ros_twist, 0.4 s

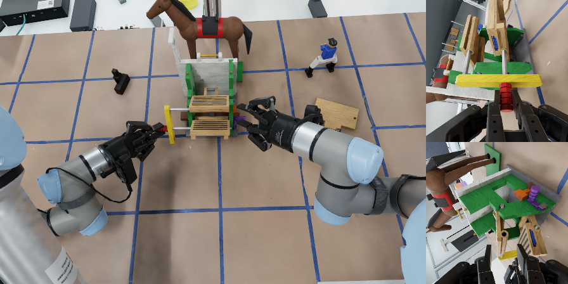R 519 -68 178, 60 68 -42, -59 2 -81, 39. L 531 165 91, 61 -73 -30, -43 2 -90, 20. Camera 175 -20 791, 40 4 -91, -2 -100 -5

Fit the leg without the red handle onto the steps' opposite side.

right_twist: {linear: {x: 0.000, y: 0.000, z: 0.000}, angular: {x: 0.00, y: 0.00, z: 0.00}}
right_gripper: {position: 0.039}
left_twist: {linear: {x: 0.000, y: -0.015, z: -0.001}, angular: {x: 0.00, y: 0.00, z: 0.00}}
left_gripper: {position: 0.000}
